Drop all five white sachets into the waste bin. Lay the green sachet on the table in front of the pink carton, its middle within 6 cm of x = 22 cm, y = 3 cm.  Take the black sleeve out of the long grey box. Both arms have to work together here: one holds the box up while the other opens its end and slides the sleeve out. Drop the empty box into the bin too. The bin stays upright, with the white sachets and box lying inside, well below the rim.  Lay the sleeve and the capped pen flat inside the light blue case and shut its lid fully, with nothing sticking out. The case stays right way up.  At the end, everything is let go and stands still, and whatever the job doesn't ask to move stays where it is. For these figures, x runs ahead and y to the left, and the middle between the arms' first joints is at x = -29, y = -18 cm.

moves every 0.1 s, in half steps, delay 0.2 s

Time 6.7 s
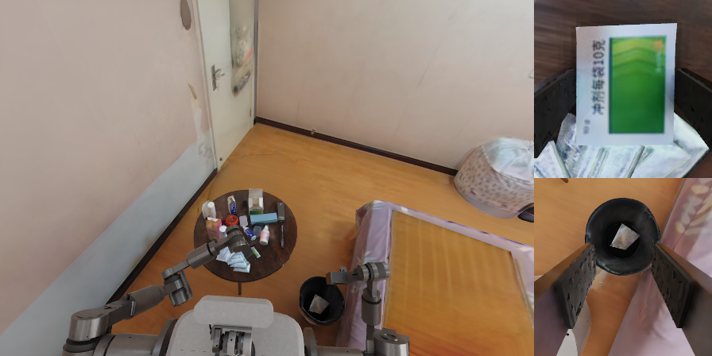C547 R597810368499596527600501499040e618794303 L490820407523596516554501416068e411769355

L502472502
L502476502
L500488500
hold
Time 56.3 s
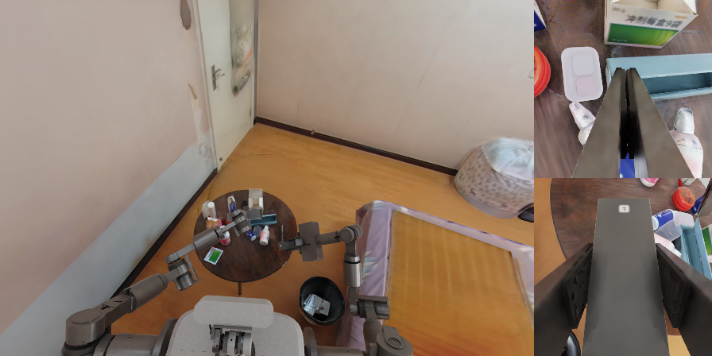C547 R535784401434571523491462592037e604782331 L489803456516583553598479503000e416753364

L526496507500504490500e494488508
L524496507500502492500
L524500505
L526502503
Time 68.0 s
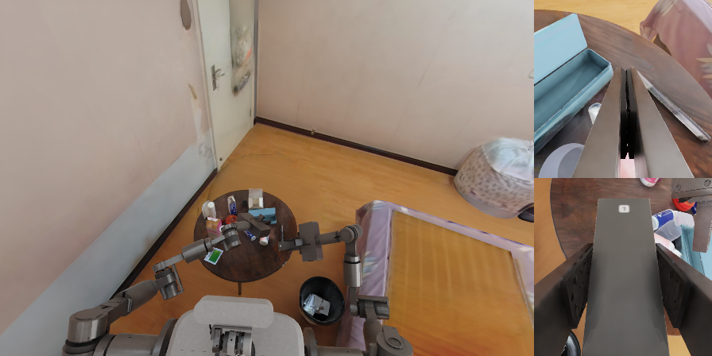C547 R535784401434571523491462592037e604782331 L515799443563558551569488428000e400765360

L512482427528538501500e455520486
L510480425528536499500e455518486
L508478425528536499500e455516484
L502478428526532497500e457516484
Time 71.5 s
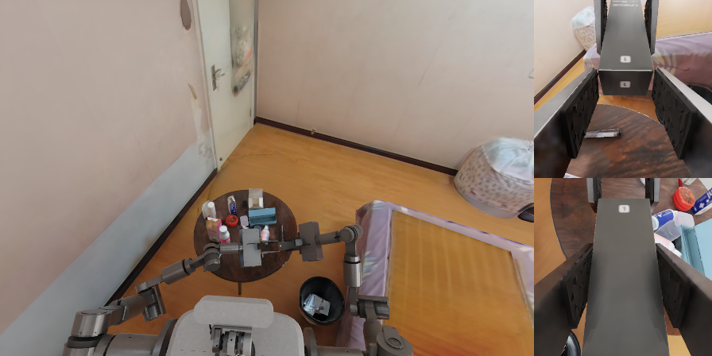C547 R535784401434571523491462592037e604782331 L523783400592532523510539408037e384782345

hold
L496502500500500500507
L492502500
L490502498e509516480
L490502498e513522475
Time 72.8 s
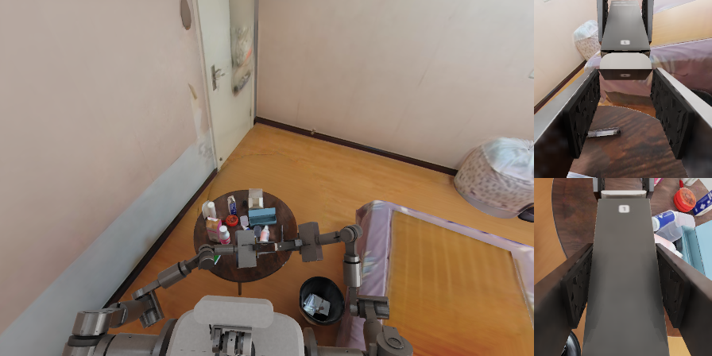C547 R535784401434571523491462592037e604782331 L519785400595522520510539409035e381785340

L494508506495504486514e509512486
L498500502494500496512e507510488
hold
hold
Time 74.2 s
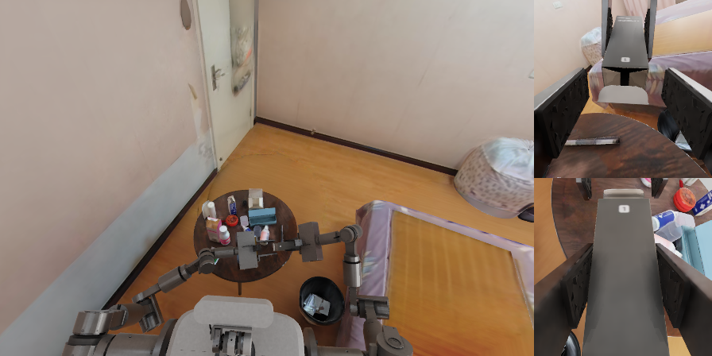C547 R535784401434571523491462592037e604782331 L520782398596518523515537408052e382788337

L511480489497488510500
L506488496498492506500e539510480
Le515506489
hold
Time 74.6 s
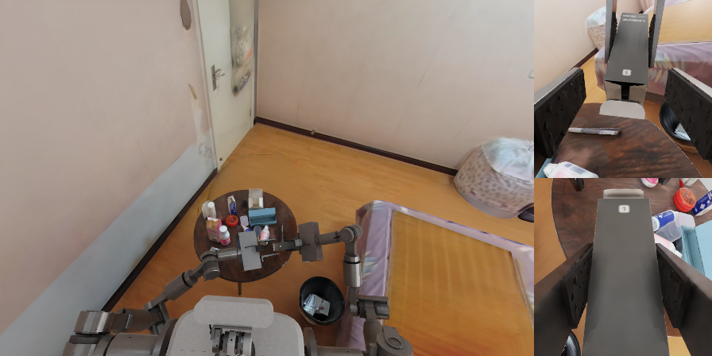C547 R535784401434571523491462592037e604782331 L522778397590528532521537409057e394793329

hold
hold
L506504492500494496509
L513506481498486494509
L515506475498484492500
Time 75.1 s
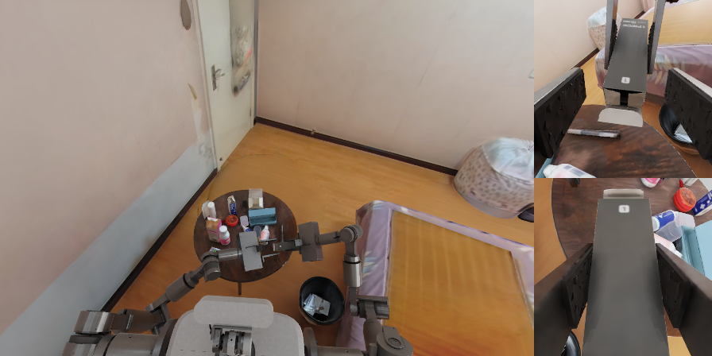C547 R535784401434571523491462592037e604782331 L522778397590528534523536410060e397794327

L511504483500490494500e522516457
L505514490498486494500e521516447
L505518490498478492500
L504526492496482492500
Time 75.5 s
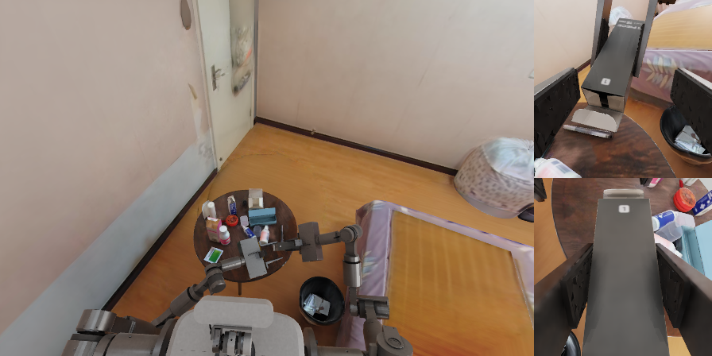C547 R535784401434571523491462592037e604782331 L524780393587524543534534412065e404799313

L500524500498490494500
L496520504498492496500e491504486
R498500500 L498518504e480502505
R496500500 L498518504
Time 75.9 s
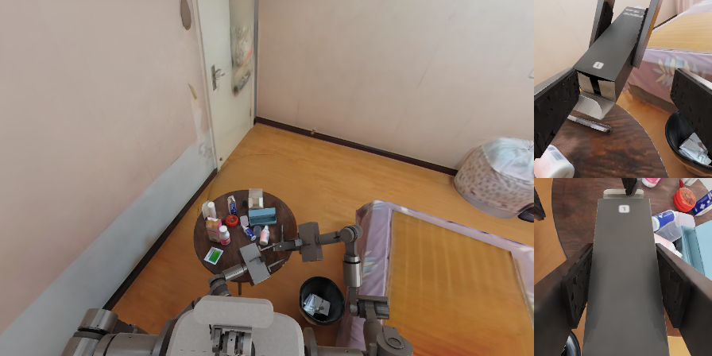C547 R535784401434571523491462592037e604782331 L525784393583520552546530416065e410802300

R494500500 L498514506
R494500500 L500514506
R496500500 L500510502
L500508502e487500513
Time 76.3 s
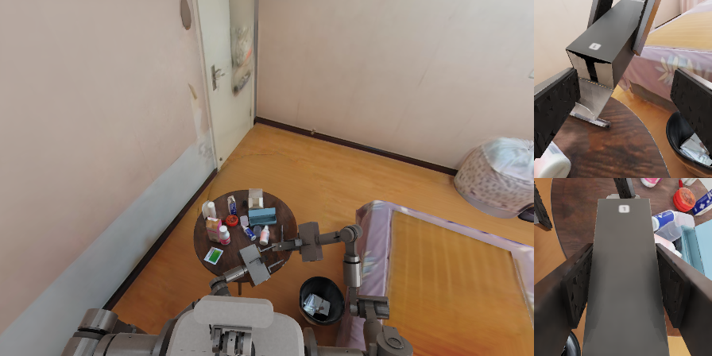C547 R535784401434571523491462592037e604782331 L524787394582520553547530417065e407802301

L502508504e485498517
L502508504
L502508504
L502508504
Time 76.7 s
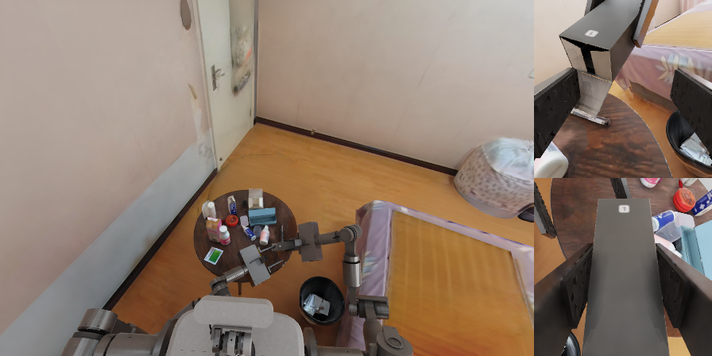C547 R535784401434571523491462592037e604782331 L525789394582520553547529417065e405802302

L502508502
L502506502
L500504502
L500500500
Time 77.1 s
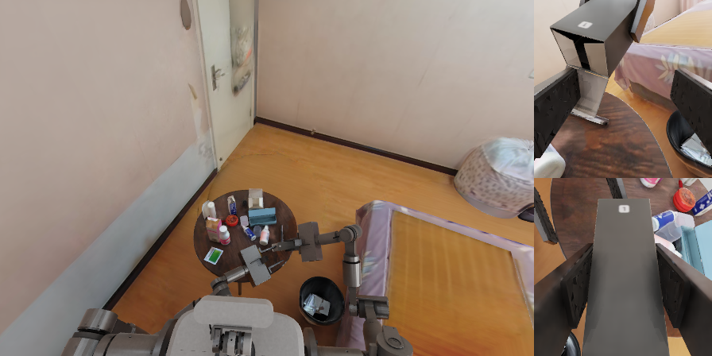C547 R535784401434571523491462592037e604782331 L525791395582520553547530417065e405802302

L498496498
L498496498e490500508
L500496498e491500510
L498496498
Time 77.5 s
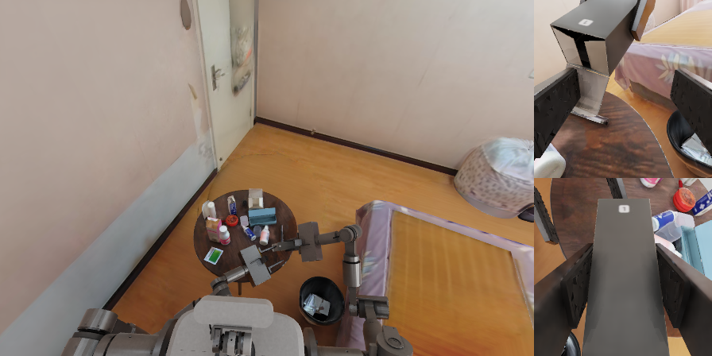C547 R535784401434571523491462592037e604782331 L525791395582520553547529417065e405802303

L498496498
L500496498
L500496498
L498496496
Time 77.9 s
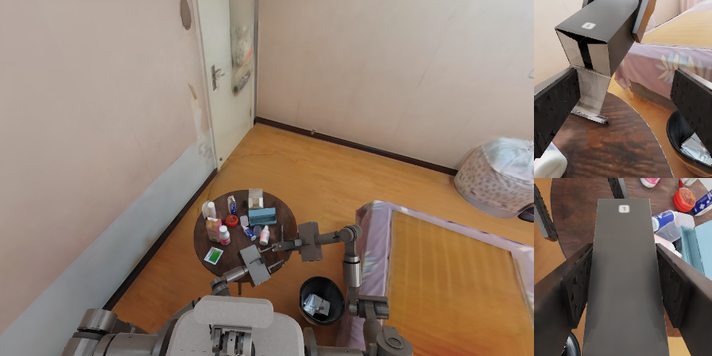C547 R535784401434571523491462592037e604782331 L525791395582520553547529417065e404802304

L498496496
L500496498
L498496498
hold
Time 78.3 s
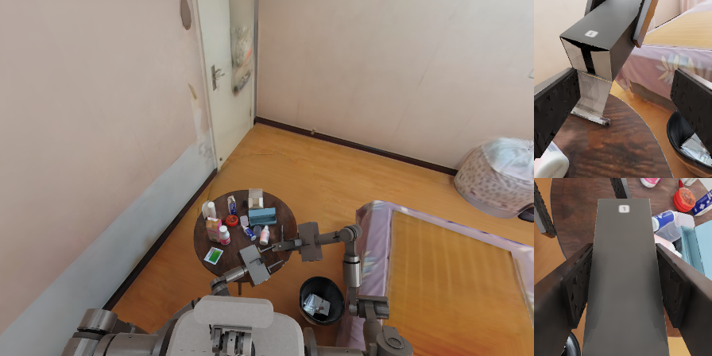C547 R535784401434571523491462592037e604782331 L524789394582520553547530417065e404802304

hold
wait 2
L512498499
L524496501
L518500495
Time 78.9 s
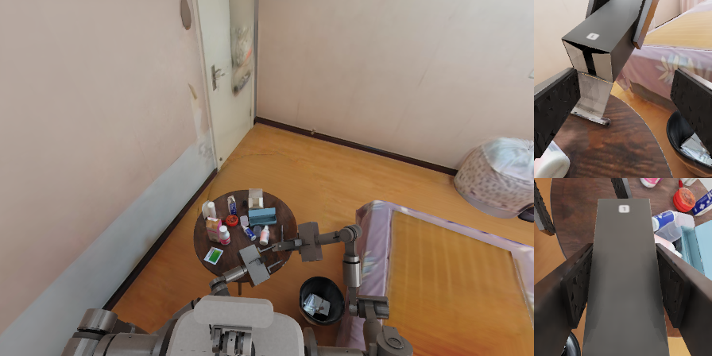C547 R535784401434571523491462592037e604782331 L524789394582520553547530417065e404802303

L507502490
L501506488
L499504488e492502496
L496504490e486502499
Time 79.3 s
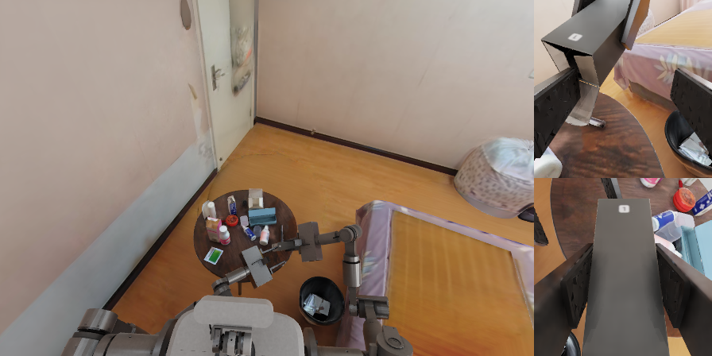C547 R535784401434571523491462592037e604782331 L527790393582521553547530417065e406802302

L492502492
L490504495
L490504495
L492504494
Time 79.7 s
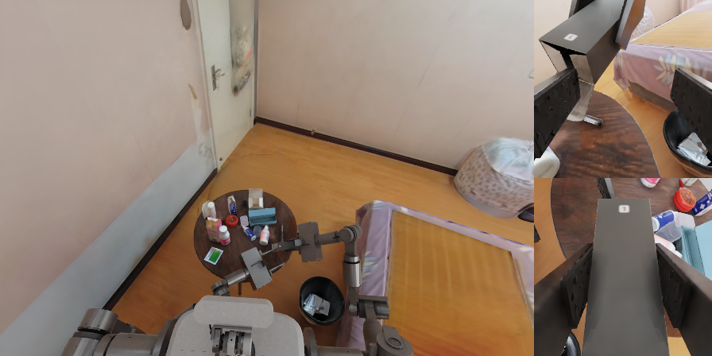C547 R535784401434571523491462592037e604782331 L526790391582520554547529417066e404803301

L492502496
L496496508
L499492520
L503490520
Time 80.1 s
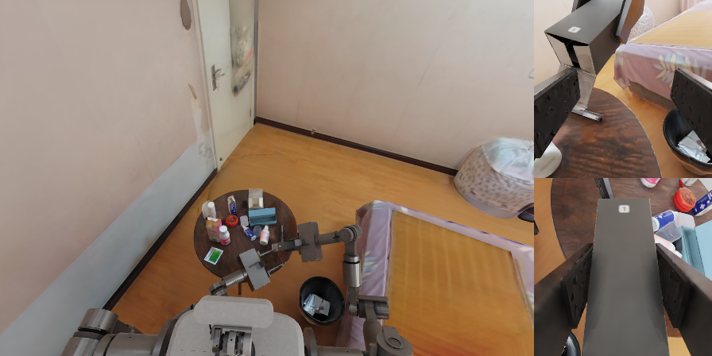C547 R535784401434571523491462592037e604782331 L524790390582520554547529417066e403803301

L507492516
L506496506
L506500498
L505504488
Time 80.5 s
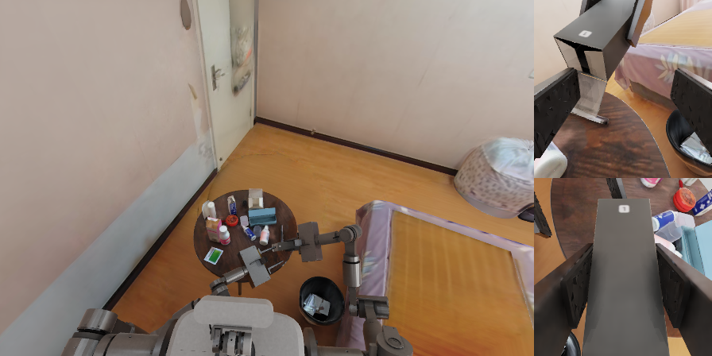C547 R535784401434571523491462592037e604782331 L525790393582520553547530417066e403802304

L503506482
L499508482
L497506484
L499506484
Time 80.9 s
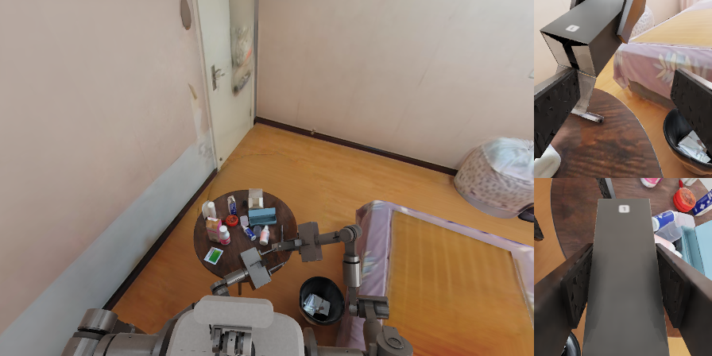C547 R535784401434571523491462592037e604782331 L525791391582521553547529417066e403803301

L499508482
L499508484
L499506486
L496498500502514506500
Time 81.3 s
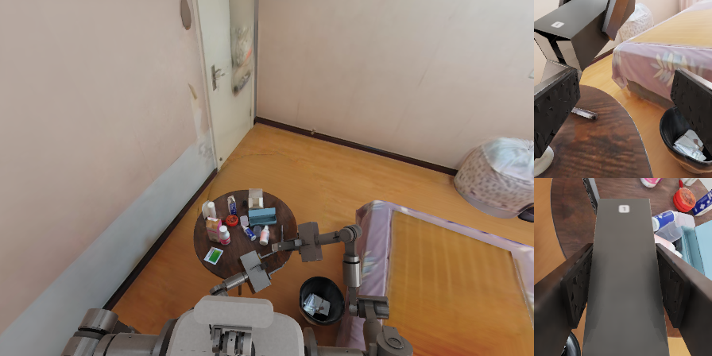C547 R535784401434571523491462592037e604782331 L525792387582521553547529417066e402803299

L493492514505526512500
L493490524507526512500
L499490520504522510500
L505492514502514506500e491476553
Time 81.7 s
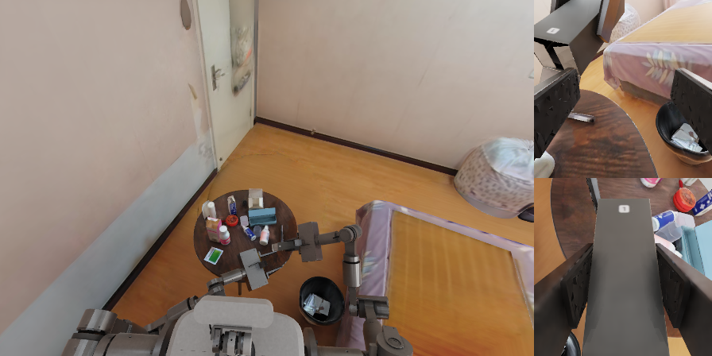C547 R535784401434571523491462592037e604782331 L525791388587523544535533412066e394801312

L510494509502510504500e513490517
L506494510500508504500
L497492516502508504500
L495492514
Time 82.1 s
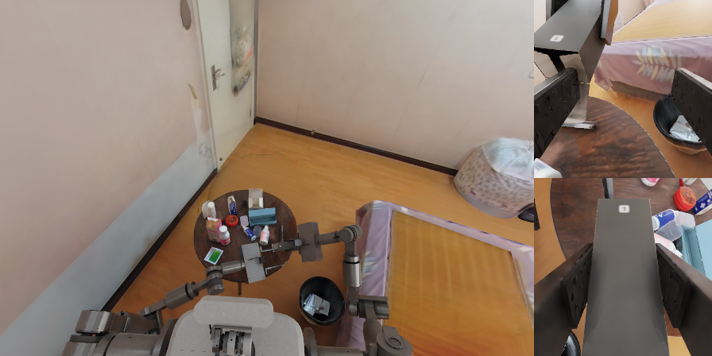C547 R535784401434572524491462592037e604782331 L525791391590528535524536410066e389795325

L497492512e512504493
L494496508e517510481
L492496506
L490498504
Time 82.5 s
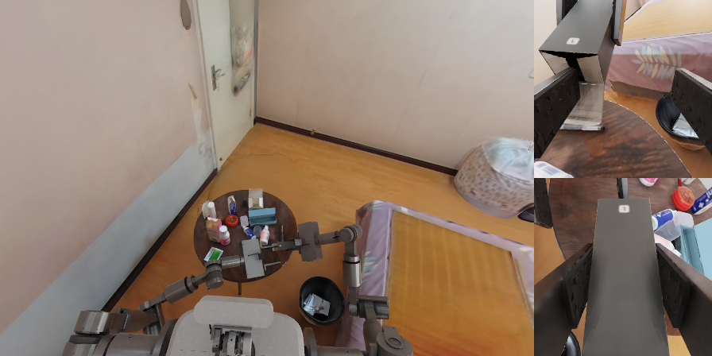C547 R535784401434571524492462592037e604782331 L524789393590529532520538410066e389793330

L490498504
L492500506500504500500e502500500
L492498508500506502500e502496506
L494496506
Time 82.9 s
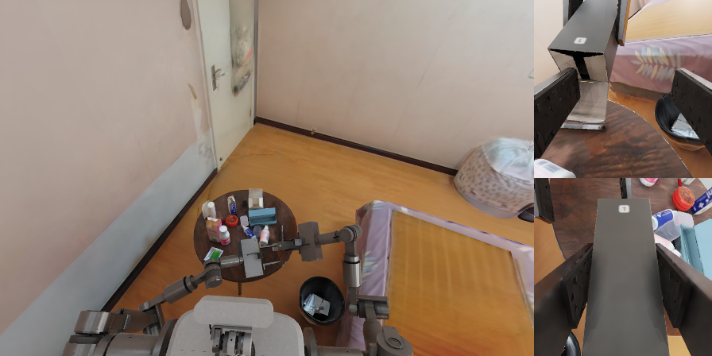C547 R535784401434571524492462592037e604782331 L523789394591528531520538409066e388793329

L496496506500504502500
L496498506502506504500
L496496508502506502500
L498498506500506502500e504494508
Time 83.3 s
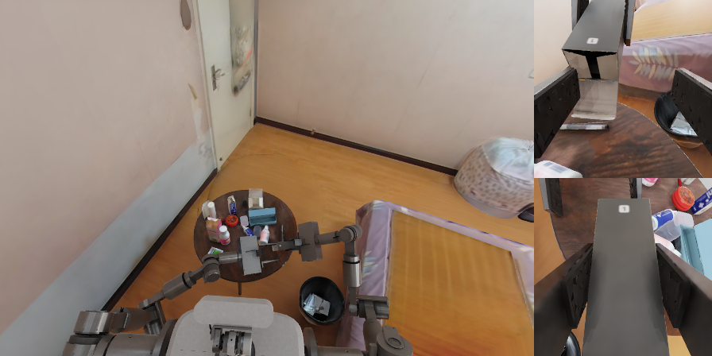C547 R535784401434571524492462592037e604782331 L522788396591529528516538409066e388792332

L496498506e510498502
L496496506500504502500
L498496504
L500496504e510502496
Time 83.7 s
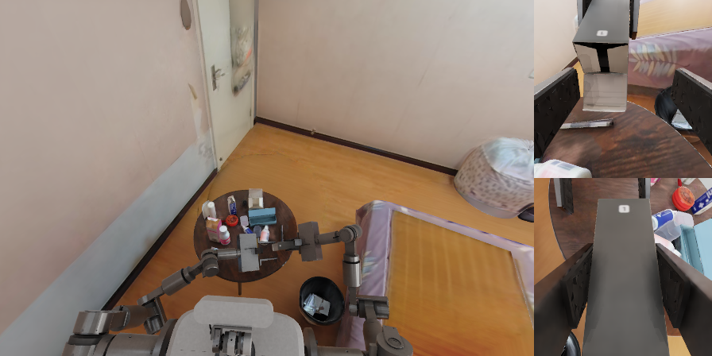C547 R535784401434571524492462592037e604782331 L521788397592531525512539409066e387790335

L498500500e511508487
L496500498
L496502498
L496502500
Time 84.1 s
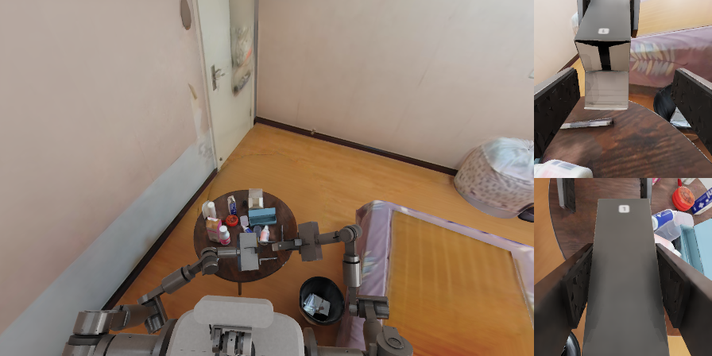C547 R535784401434571524492462592037e604782331 L520788398592532524511539408066e387789335

L496500500
L496500498e507506490
L496502498e507508488
L494504500
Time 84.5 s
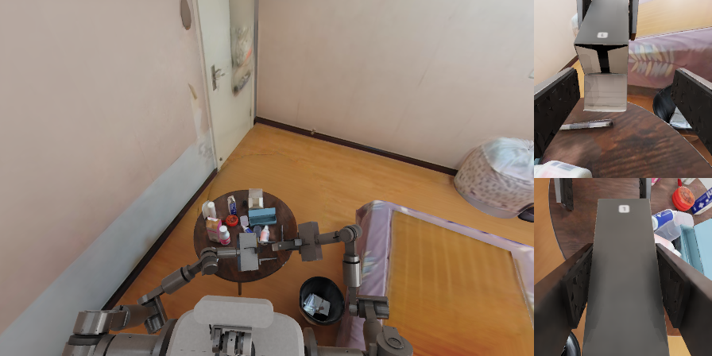C547 R535784401434571524492462592037e604782331 L519788397592532524510539409066e387790335

L496500498
hold
hold
hold
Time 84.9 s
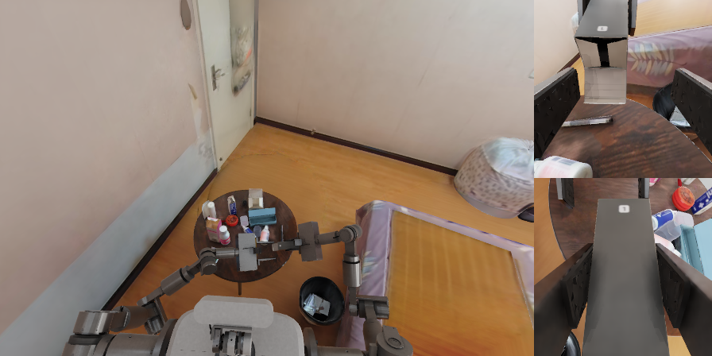C547 R535784401434571524492462592037e604782331 L519788397592532524511539408066e387791333

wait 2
L504500498500494496500
L508500496498486494500
L510502494498484494500
L510502494498486494500
L508502494498488494500
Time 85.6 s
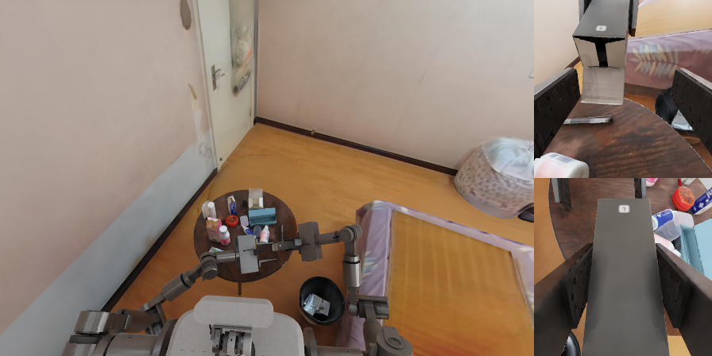C547 R535784401434571524492462592037e604782331 L519789396591530529517538409066e391794327

L506502496498488494500
L506502496498490494500
L506500496500492496500e515510471
L506500496500492496500
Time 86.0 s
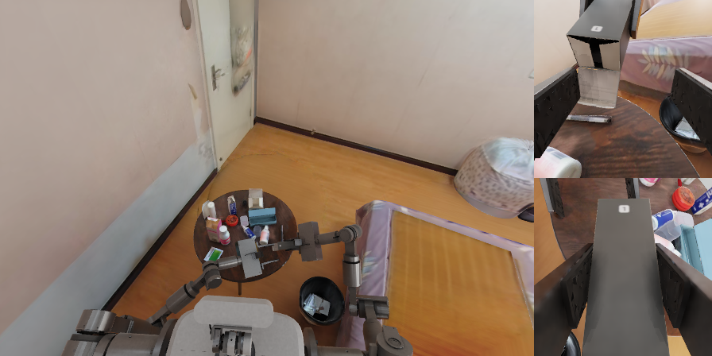C547 R535784401434571524492462592037e604782331 L521789395589526537527535411066e398799316

L506500496500492496500
L504500498498494498500
L504500498498494498500e502502492
L504500498498494496500e500504490
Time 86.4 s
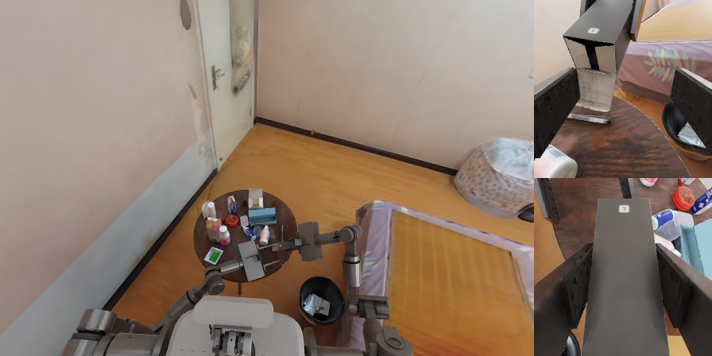C547 R535784401434571524492462592037e604782331 L522789395587524542533534412066e401801309

L504502498500494498500
L504502498500492498500
L504500498500492496500
L504500498498494496500e501502488
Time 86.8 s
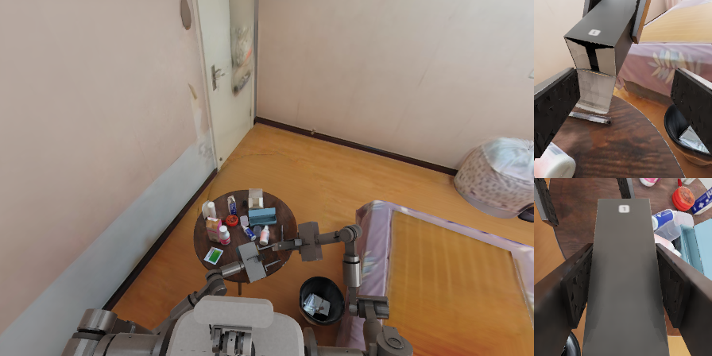C547 R535784401434571524492462592037e604782331 L522789395586523546538533413066e403802306

L504500498498494498500e498502494
L504498498502494498500
L504500496500494496500
L504502498
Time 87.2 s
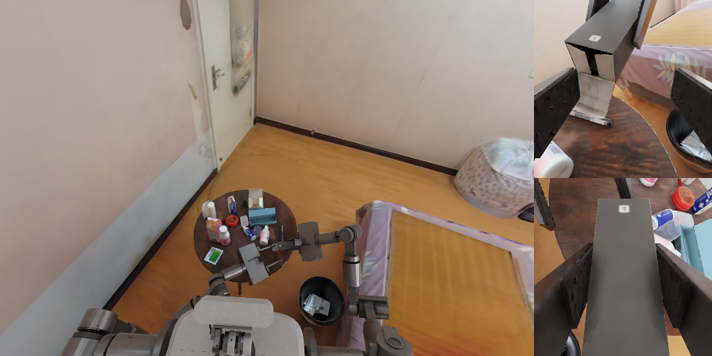C547 R535784401434571524492462592037e604782331 L523788394584521550543531415066e406802302

L502500500
Le492500508
Le490500508
hold
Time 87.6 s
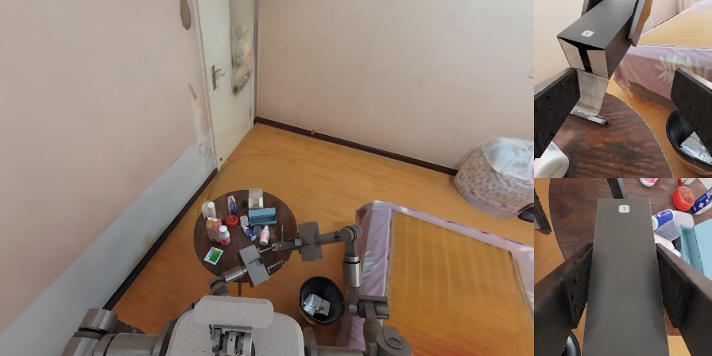C547 R535784401434571524492462592037e604782331 L524789394583520552546530416066e408803299

hold
hold
L502502498
L504502498
L506502500
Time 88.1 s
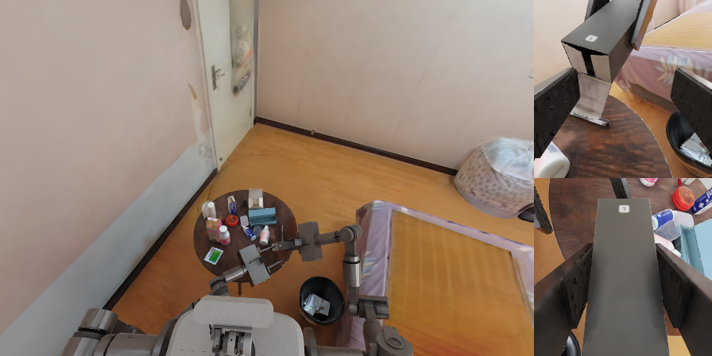C547 R535784401434571524492462592037e604782331 L524789394583520553546530416066e408803299

L506502500
L504500498e489500513
L504500498e485500517
hold
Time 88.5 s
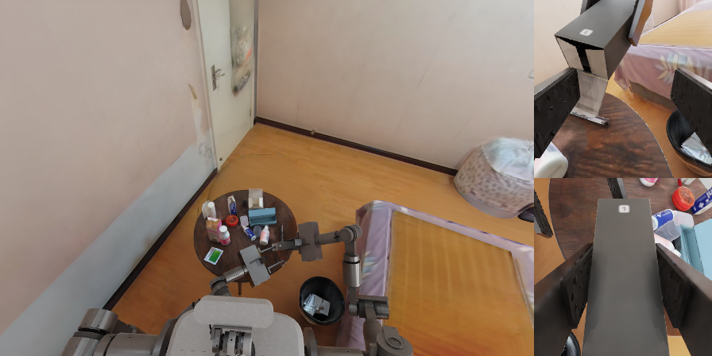C547 R535784401434572524492462592037e604782331 L525789393583520553546530416066e408803299

L504500500
L504500500
L504498500
L506498500
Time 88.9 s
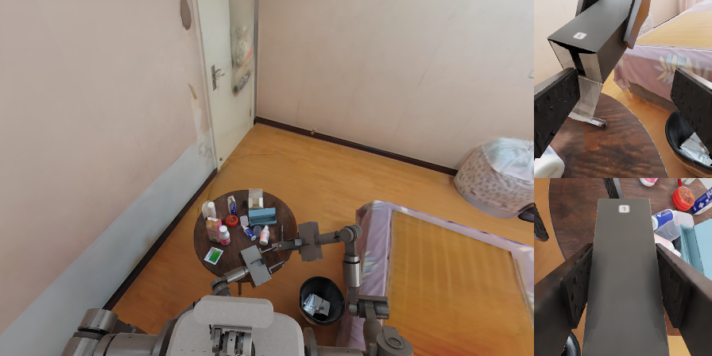C547 R535784401434572524492462592037e604782331 L526790393583520553546530416066e407802301

L504500500e493498512
L504500500e491498512
L504498502
hold
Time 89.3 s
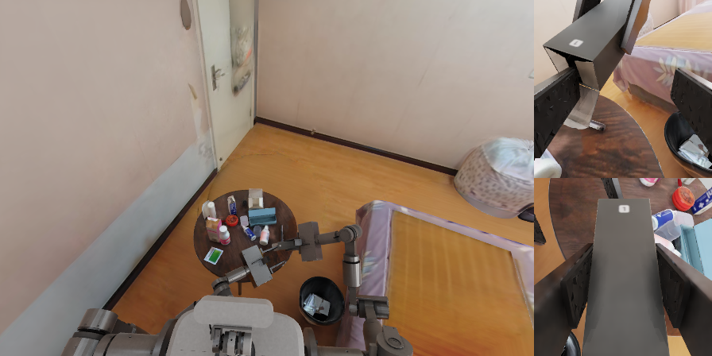C547 R535784401434572524492462592037e604782331 L527789393583520553546530416066e407802302

hold
hold
hold
hold
L504500504
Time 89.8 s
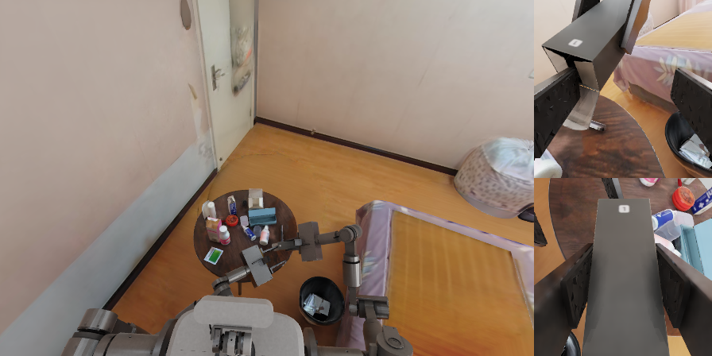C547 R535784401434572524492462592037e604782331 L527789393583520553546530416066e407802303

L506498508500500502500
L506500502
L504502494
L502502494
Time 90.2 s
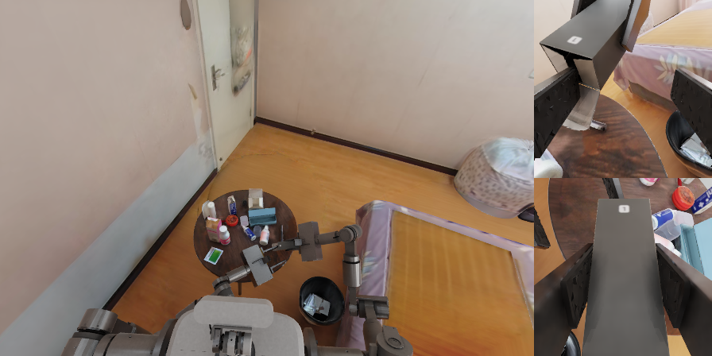C547 R535784402434572524492462592037e604782331 L528790394583521553546531416066e407802303

L500502494e492500504
L500502492e490502504
L500502492
L498502494
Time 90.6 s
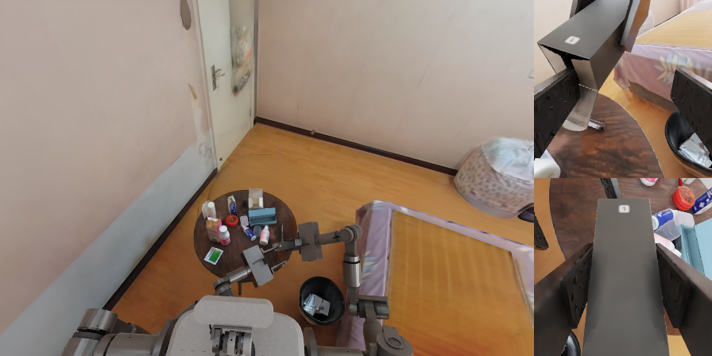C547 R535784401434572524491462592037e604782331 L528790393582521553546530417066e407802303

L496502496
L496502496
L496502496
L498500496
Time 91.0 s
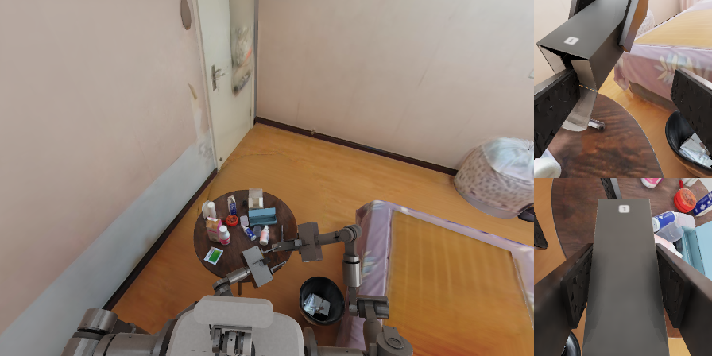C547 R534784401434572523491462592037e604782331 L527790393582520553546531417066e406802303

L500500498
L498502498
L496502496
L496502496
L498502496
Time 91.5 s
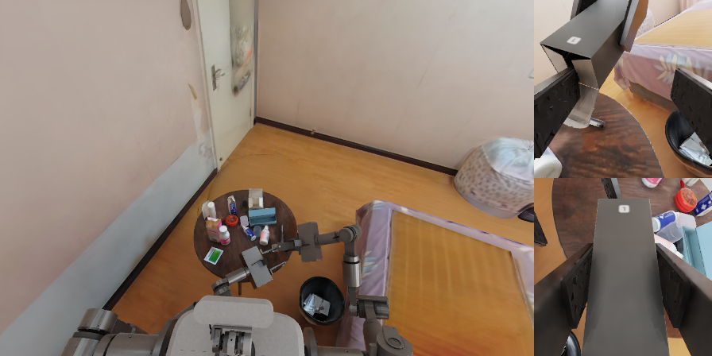C547 R534784401434572523490462592037e604782331 L527790392582520553546531417066e405802302

L498502498
hold
L498502498
L496502496
L496502496
